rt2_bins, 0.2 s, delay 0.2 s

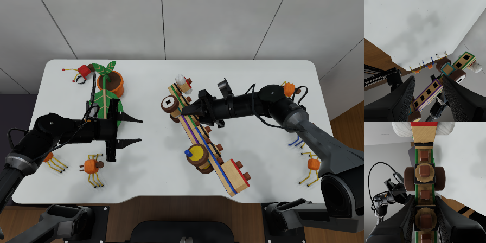R 269 -31 249, 4 90 -44, -18 -42 -89, 31. L 226 118 235, 17 -78 -60, 93 -7 36, 46. Camera -1 -1 854, 38 -1 -93, -2 -100 1

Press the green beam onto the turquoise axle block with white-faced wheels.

0 130 128 121 117 108 144 255 127 135 126 145 109 115 136
